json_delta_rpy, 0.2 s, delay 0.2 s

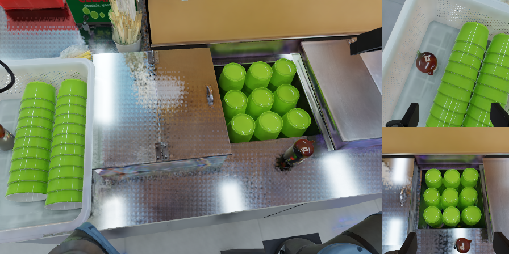R 372 -375 523, 50 -1 -87, 0 -100 2, 88. L 435 456 326, 28 6 -96, 35 -94 4, 82. Camera 91 22 855, 42 -12 -90, -13 -99 7

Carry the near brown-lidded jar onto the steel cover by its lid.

{"left": {"position": {"x": 13.9, "y": 21.5, "z": -43.2}, "rotation": {"roll": -0.3, "pitch": 2.7, "yaw": 5.0}}}
